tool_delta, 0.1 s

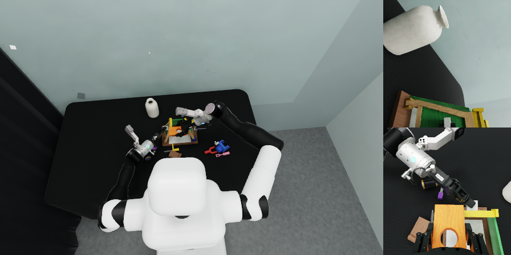R -84 1073 603, -77 64 -7, -9 0 100, 52. L -162 1134 650, 53 22 82, 34 -94 3, 10. Camera 1238, 0 87 50, 100 0 0

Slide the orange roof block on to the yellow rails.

R500501500500500500459 L500500500500500500514
